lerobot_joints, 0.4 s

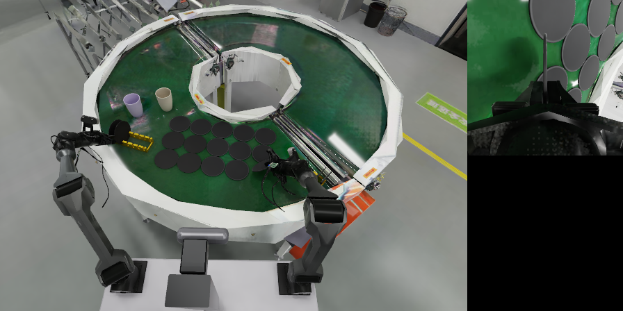R joints -3 106 -59 62 29 2, 427 -222 93, 54 40 -74, 58 45 67, 5. L joints 31 137 -117 -45 56 66, 548 487 116, 67 -29 -68, 31 95 -11, 17. Camera -147 -47 1011, 56 -2 -83, 1 -100 3
{"right_j1.pos": -2.6, "right_j2.pos": 105.7, "right_j3.pos": -59.3, "right_j4.pos": 61.7, "right_j5.pos": 28.7, "right_j6.pos": 1.7, "right_grip.pos": 5, "left_j1.pos": 31.2, "left_j2.pos": 136.9, "left_j3.pos": -117.1, "left_j4.pos": -44.9, "left_j5.pos": 56.1, "left_j6.pos": 65.8, "left_grip.pos": 20}

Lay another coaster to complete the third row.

{"right_j1.pos": -1.9, "right_j2.pos": 106.7, "right_j3.pos": -57.7, "right_j4.pos": 69.6, "right_j5.pos": 26.6, "right_j6.pos": -4.1, "right_grip.pos": 0, "left_j1.pos": 31.0, "left_j2.pos": 135.8, "left_j3.pos": -116.9, "left_j4.pos": -45.5, "left_j5.pos": 54.6, "left_j6.pos": 65.5, "left_grip.pos": 18}
